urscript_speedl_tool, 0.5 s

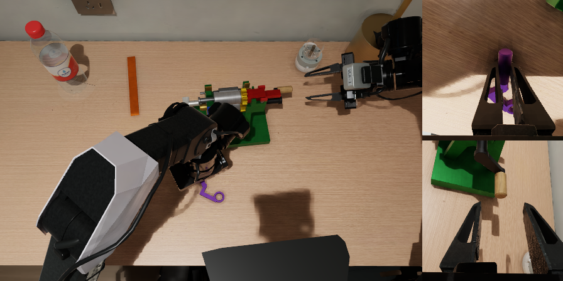R 205 562 342, -88 45 12, -10 -43 90, 39. L -25 671 182, -3 100 3, 88 2 47, 11. Camera 683, 0 93 37, 100 0 0

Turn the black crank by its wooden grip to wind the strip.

speedl(in_tool([-0.001, 0.000, 0.044, 0.00, 0.01, -0.02]), a=5) # right
rq_move(174) # right
speedl(in_tool([0.007, 0.002, -0.059, -0.07, 0.03, 0.06]), a=5) # left
rq_move(255) # left
